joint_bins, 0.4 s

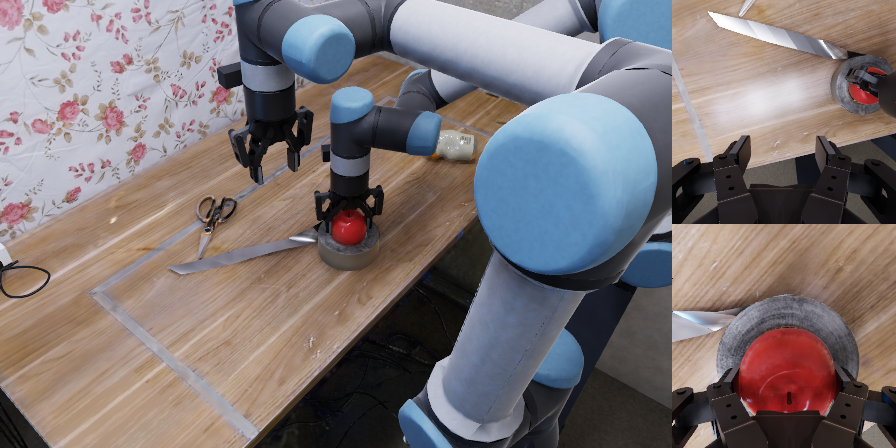R joints -157 -70 110 -129 -90 65, 451 83 66, -1 0 -100, -68 -74 1, 68. L joints -195 -95 101 -95 -90 1, 470 261 303, 0 0 -100, -28 -96 0, 56. Camera -64 775 824, 47 -59 -66, -78 -63 1

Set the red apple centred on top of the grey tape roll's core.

128 128 128 128 128 128 254 128 128 128 128 128 128 169
